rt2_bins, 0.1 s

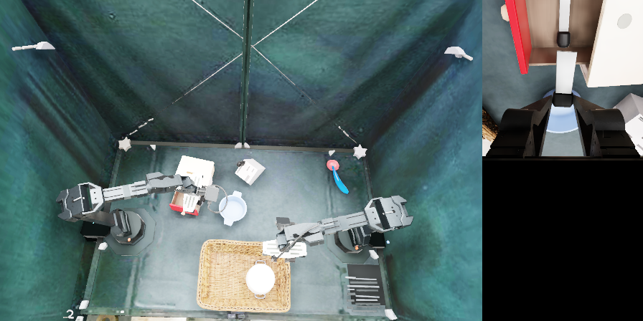R -118 -156 134, -22 0 -97, 0 100 0, 30. L 110 156 114, 4 -34 -94, 98 -16 10, 24. Camera -281 14 1317, 43 -1 -90, 4 -100 2

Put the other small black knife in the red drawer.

0 128 128 128 128 128 128 118 128 133 127 128 127 128 255
